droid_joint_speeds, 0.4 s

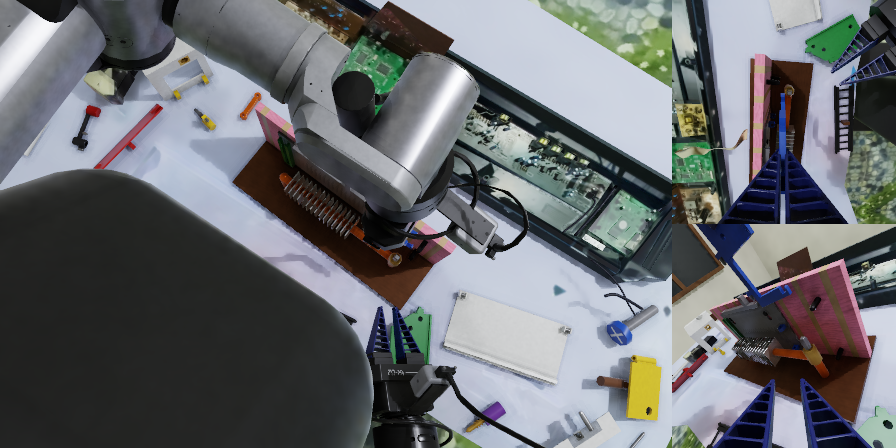R joints 19 -36 40 -82 -7 -40 -58, 206 -127 118, 78 59 -20, 45 -76 -47, 25. L joints -90 26 -78 -93 -98 -76 -90, 305 -64 260, -2 -14 -99, -100 -1 2, 6. Camera 145 -71 989, 15 10 -98, 54 -84 0

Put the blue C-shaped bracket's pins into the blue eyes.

[0.00, 0.00, 0.00, 0.00, 0.00, 0.00, 0.00, 0.75, -0.01, -0.24, -0.32, 0.29, -0.07, 0.16, 0.23, 1.00]
